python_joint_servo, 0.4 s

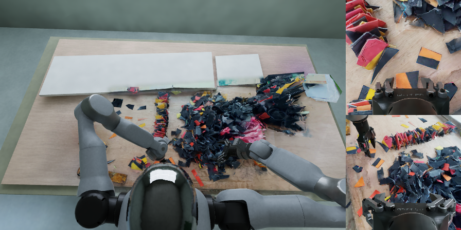R joints -77 -19 5 124 58 -9 -24, 315 -255 168, 26 52 -82, 90 -43 1, 101. L joints 151 74 -70 -113 -149 17 -41, 278 53 15, 0 -1 -100, -58 -81 1, 64. Camera -15 -10 1230, 46 -1 -89, 2 -100 2
right.servo_j([-1.352, -0.338, 0.080, 2.169, 1.013, -0.151, -0.423])
right.gripper.move(0.101)
left.servo_j([2.633, 1.285, -1.224, -1.964, -2.598, 0.292, -0.715])
left.gripper.move(0.064)

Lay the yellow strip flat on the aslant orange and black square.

left.servo_j([2.634, 1.283, -1.229, -1.957, -2.596, 0.297, -0.716])
left.gripper.move(0.065)
